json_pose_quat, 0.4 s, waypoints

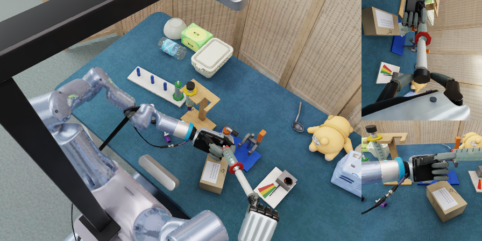R 247 -259 254, 79 48 -39, 37 13 92, 29, tips 3 73 131, 5 126 139, -7 87 84, -25 86 81, -44 91 80. L 338 -98 194, -29 -81 51, 68 -55 -48, 29, tips -1 68 136, 1 121 144, 11 83 87, 29 84 82, 48 90 80. Camera -112 -302 1196, 38 34 -86, 67 -74 0
{"right": {"position": [0.247, -0.259, 0.254], "rotation": [0.252, 0.439, 0.707, 0.493], "gripper": 0.029, "thumb": [0.003, 0.073, 0.131], "index": [0.005, 0.126, 0.139], "middle": [-0.007, 0.087, 0.084], "ring": [-0.025, 0.086, 0.081], "little": [-0.044, 0.091, 0.080]}, "left": {"position": [0.338, -0.098, 0.194], "rotation": [0.269, 0.304, 0.388, -0.828], "gripper": 0.029, "thumb": [-0.001, 0.068, 0.136], "index": [0.001, 0.121, 0.144], "middle": [0.011, 0.083, 0.087], "ring": [0.029, 0.084, 0.082], "little": [0.048, 0.090, 0.080]}}

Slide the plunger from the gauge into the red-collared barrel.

{"right": {"position": [0.251, -0.250, 0.252], "rotation": [0.254, 0.439, 0.706, 0.495], "gripper": 0.000, "index": [0.005, 0.125, 0.138]}, "left": {"position": [0.338, -0.097, 0.195], "gripper": 0.000, "index": [0.001, 0.120, 0.144]}}
